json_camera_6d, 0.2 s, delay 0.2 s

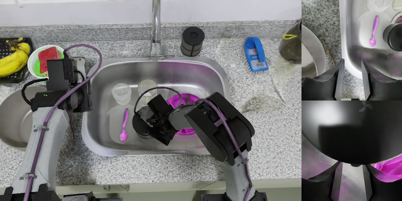R 56 145 997, -24 30 92, 49 -78 39, 36. L -217 8 794, -1 -14 99, 100 -2 1, 31. Camera 1024, 0 -41 -91
{"right": {"position": [0.056, 0.145, 0.997], "rotation": [-0.836, -0.547, -0.038, 0.493, -0.780, 0.386], "gripper": 0.036}, "left": {"position": [-0.217, 0.008, 0.794], "rotation": [-0.017, -0.991, -0.136, 1.000, -0.018, 0.009], "gripper": 0.031}}

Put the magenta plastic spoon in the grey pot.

{"right": {"position": [0.056, 0.140, 0.998], "rotation": [-0.828, -0.557, -0.070, 0.499, -0.788, 0.361], "gripper": 0.038}, "left": {"position": [-0.217, 0.008, 0.794], "rotation": [-0.017, -0.991, -0.136, 1.000, -0.019, 0.009], "gripper": 0.031}}
